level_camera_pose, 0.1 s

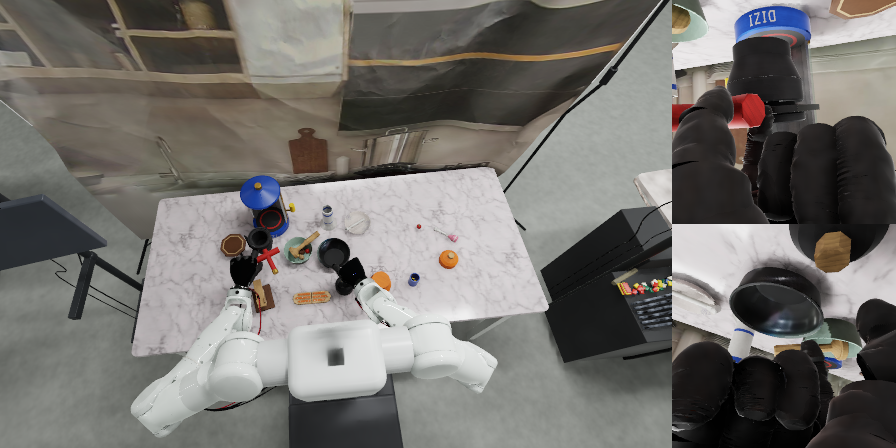R -15 1255 467, -48 88 5, 19 16 -97, 41, tips -7 -134 203, -12 -174 192, -12 -132 120, 20 -127 119, 24 -145 107. L -317 1198 514, 50 62 60, -45 -40 80, 21, tips -11 141 207, -5 165 191, -15 134 118, 3 130 109, 11 131 104. Camera 1367, -2 88 48, 100 3 0
R496814367452588505519516403041t500500500i500500500m500500500r500500500l500500500 L421799379550562560455460580021t500500500i500500500m500500500r500500500l500500500

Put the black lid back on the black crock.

R504817366459591499518507402044 L421799379550562560455460580000
